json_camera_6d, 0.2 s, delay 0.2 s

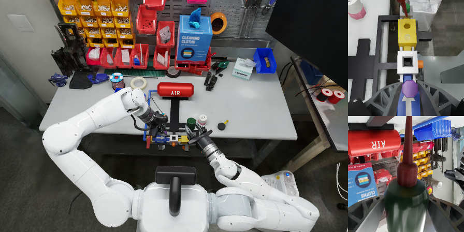R 84 44 1061, -54 -74 39, -82 35 -46, 44. L -49 91 1095, 46 52 72, -5 82 -56, 20. Camera 1061, 1 -56 -83
{"right": {"position": [0.084, 0.044, 1.061], "rotation": [-0.199, 0.569, 0.798, -0.816, 0.354, -0.456], "gripper": 0.044}, "left": {"position": [-0.049, 0.091, 1.095], "rotation": [0.887, -0.223, -0.406, -0.052, 0.824, -0.565], "gripper": 0.020}}

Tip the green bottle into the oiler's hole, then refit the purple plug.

{"right": {"position": [0.084, 0.051, 1.070], "rotation": [-0.201, 0.566, 0.799, -0.815, 0.355, -0.457], "gripper": 0.000}, "left": {"position": [-0.049, 0.091, 1.095], "rotation": [0.887, -0.222, -0.405, -0.052, 0.824, -0.565], "gripper": 0.000}}
